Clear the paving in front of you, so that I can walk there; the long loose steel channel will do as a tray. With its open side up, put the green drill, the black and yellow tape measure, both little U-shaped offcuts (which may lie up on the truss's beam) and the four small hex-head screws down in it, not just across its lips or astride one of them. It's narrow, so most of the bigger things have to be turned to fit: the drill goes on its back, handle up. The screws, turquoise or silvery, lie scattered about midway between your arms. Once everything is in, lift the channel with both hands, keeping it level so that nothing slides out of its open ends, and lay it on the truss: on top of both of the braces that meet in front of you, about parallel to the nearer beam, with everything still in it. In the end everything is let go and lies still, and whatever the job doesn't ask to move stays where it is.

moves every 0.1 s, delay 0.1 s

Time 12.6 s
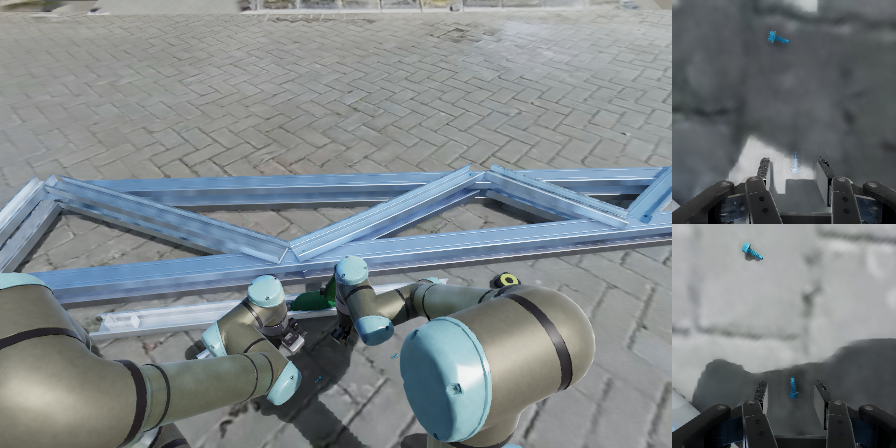C545 R509745375500600500436500423046 L461745363500600501436500423045

R500503499500500500460 L499503499499500500460
R500502499500500500470 L499502499499500500472
R500501500500500500486 L499500499500500500489
R500501500500500500491 L500500500500500500491
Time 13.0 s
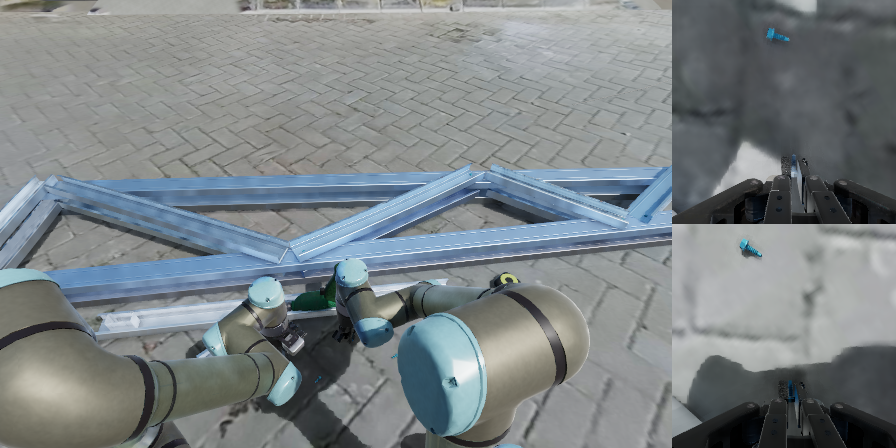C545 R509746375500600500436500423009 L461746363500600500436500423009

R500501500500500500491 L499501500500500500491
R500501500500500500491 L500501500500500500491
hold
hold
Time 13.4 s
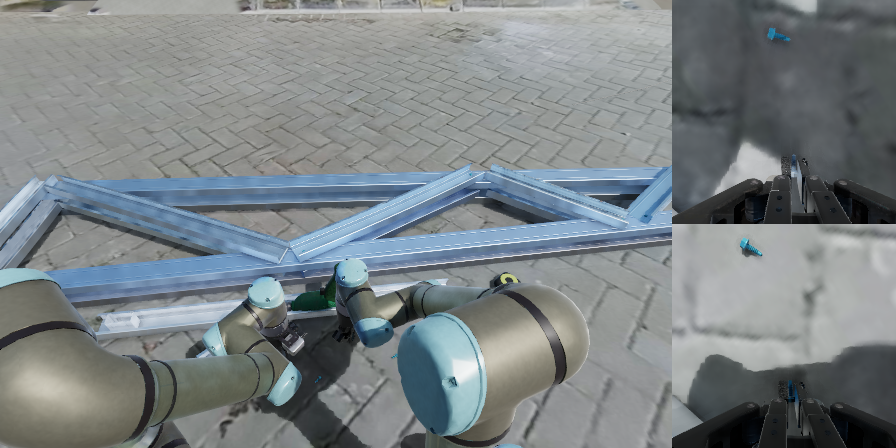C545 R509746375500600500436500423009 L461746363500600500436500423009

hold
R502487501499501500491 L499487501500501500491
R503473502499502500491 L498474502500502500491
R521468522500514500491 L484469521500514500491
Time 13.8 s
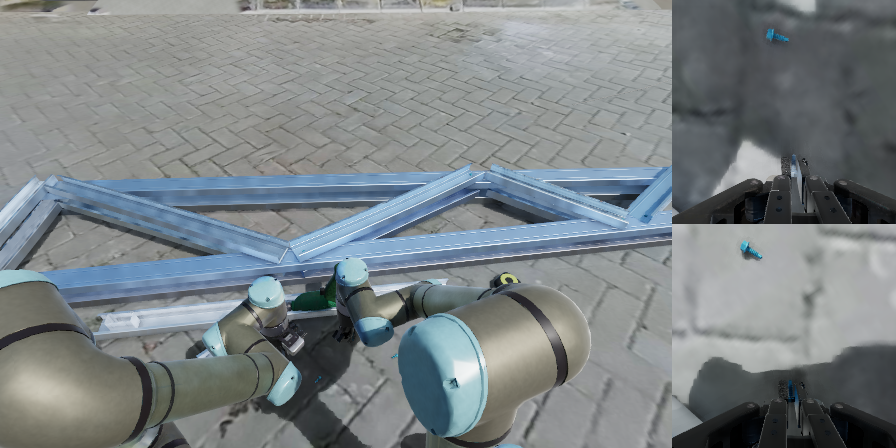C545 R510744375500600499436500423009 L461744363500600500436500423009

R537476539501525500491 L470476539500524500491
R552486553501534500491 L458485554500533500491
R553489553500534500491 L456491556500534500491
R553492553500534500491 L456494555499535500491
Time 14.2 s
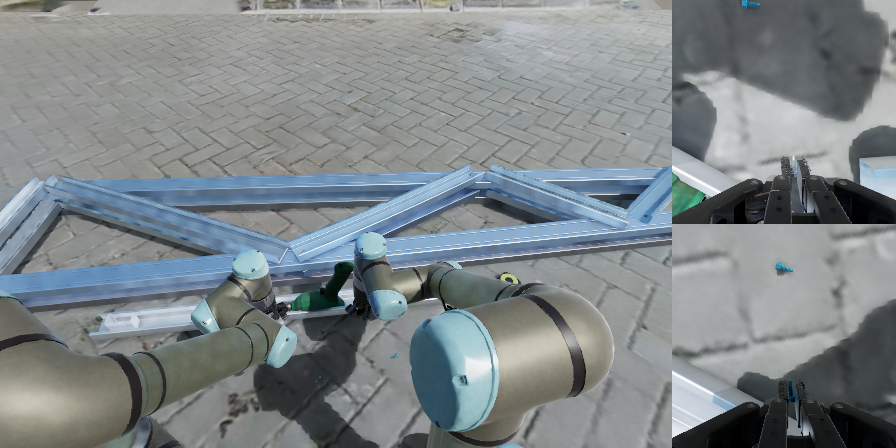C545 R523736389500600500415500447009 L450735377500600501416500446009

R552493553500534500491 L457494554499534500491
R541495542500527500491 L467495542499527500491
R531496532500520500491 L475497532500520500491
R515498515500509500491 L488499515500509500491
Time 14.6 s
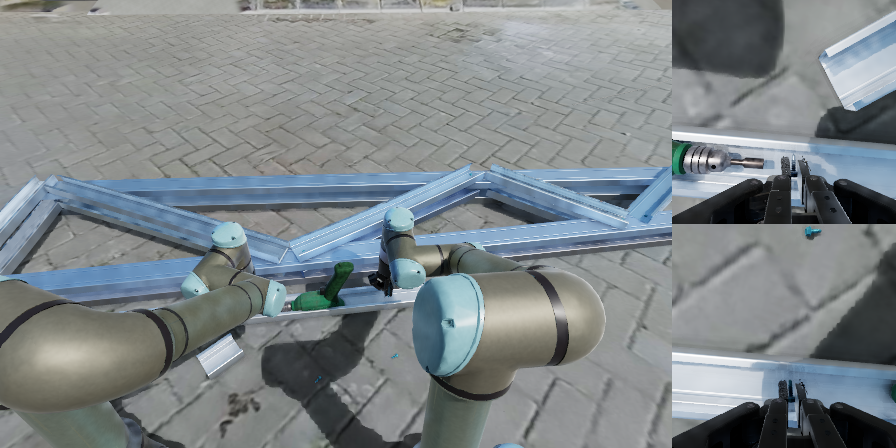C545 R540734407500600500401500483009 L436733395500600500401500483009

R506499506500504500491 L494500506500504500491
hold
hold
hold
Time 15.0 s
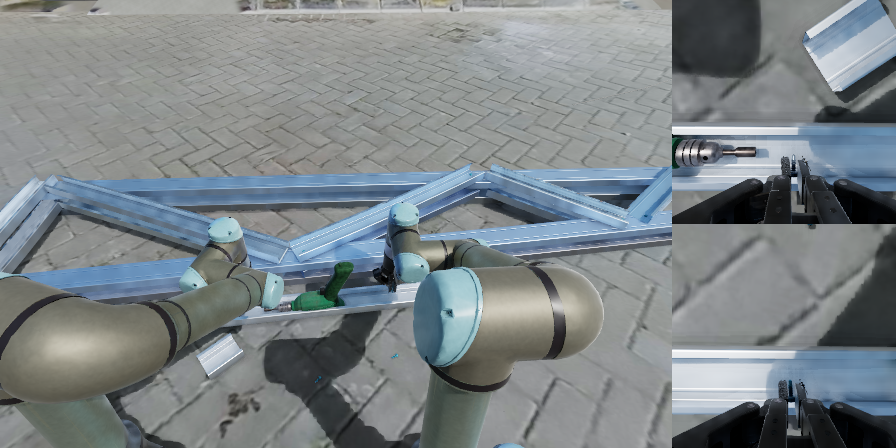C545 R543733409500600500401500489009 L434733398500600500401500489009

hold
R500509500 L500509499
R501518500 L500518499
R501525499 L501525500
R501526498 L501526500
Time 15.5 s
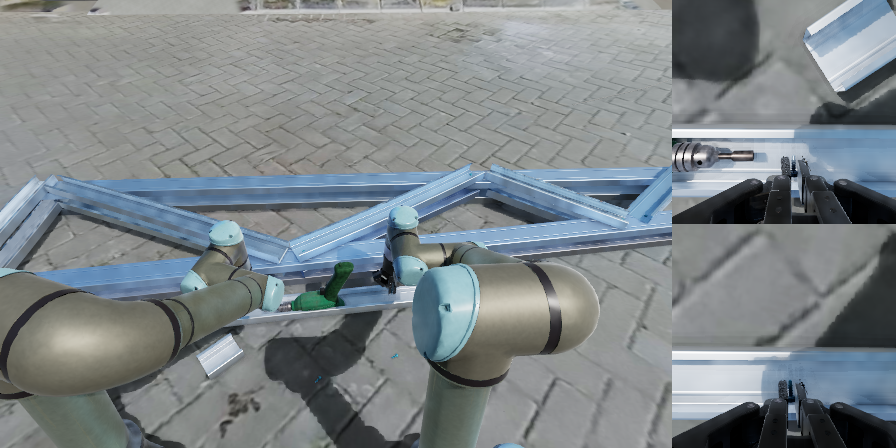C545 R543737409500600500401500489009 L433736397500600500401500489009

R501522499 L501521500
R501517499 L500517499
R501510500500500500514 L500509500500500500514
R500507499499500500513 L500506500500500500513
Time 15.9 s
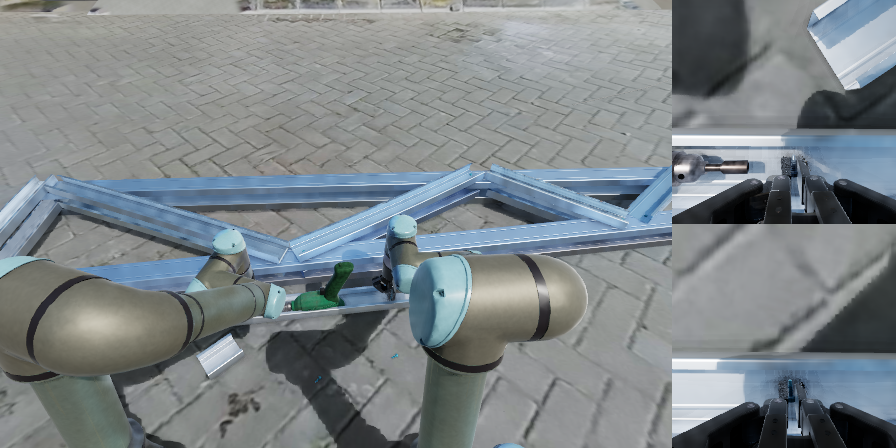C545 R543744409500600500401500489009 L433744397500600500401500489009

R500488500499500500513 L501488500500500500513
R500471500500500500505 L501474500
R522462502498487494507 L503451499500501500500
R543467502496473488507 L504441498500502499500
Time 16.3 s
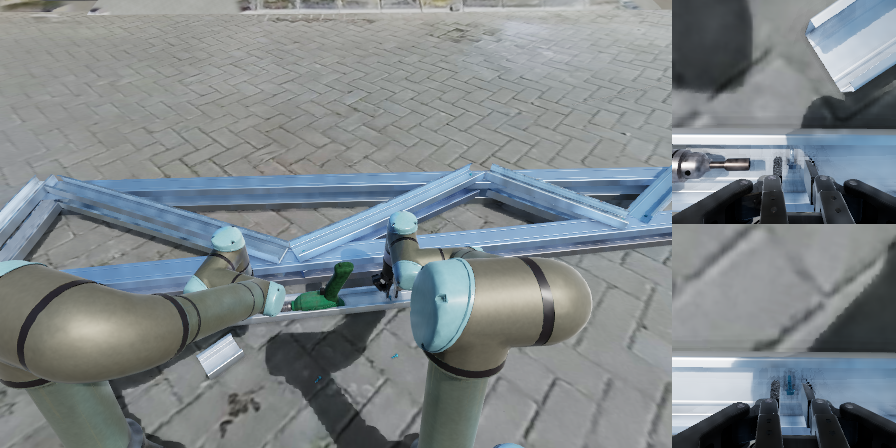C545 R544739409501600499401500487022 L433739397500600499401499489023

R567481503492458482518 L523457480501512499506
R575492503492453480512 L541482462501521499506
R582500504491449478522 L555503448500528500512
R581501503491449477513 L554505450500528500506
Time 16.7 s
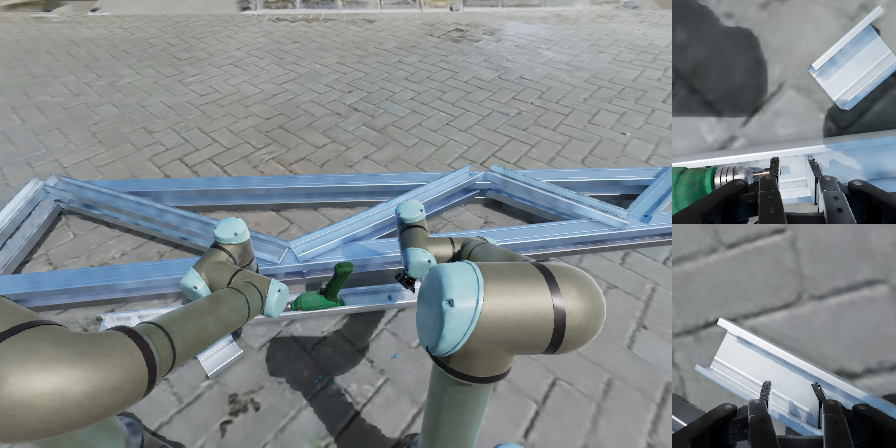C545 R567732410524597497422517440039 L443726388500600500400500506029

R581501503490449477522 L554508450500528500512
R580501503490449477512 L554507450501528500507
R578501503490450479521 L555507449501528500512
R550501502493468486512 L535504468501518500507
